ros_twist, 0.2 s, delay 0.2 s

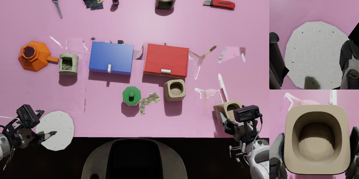R 305 -340 92, 78 22 -59, 27 -96 1, 76. L 245 309 100, 43 -58 -70, -78 -63 4, 69. Camera 229 3 925, 17 0 -98, 2 -100 0

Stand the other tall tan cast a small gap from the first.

right_twist: {linear: {x: -0.019, y: 0.072, z: 0.004}, angular: {x: -0.01, y: 0.01, z: -0.05}}
right_gripper: {position: 0.036}
left_twist: {linear: {x: 0.000, y: 0.000, z: 0.000}, angular: {x: 0.00, y: 0.00, z: 0.00}}
left_gripper: {position: 0.070}
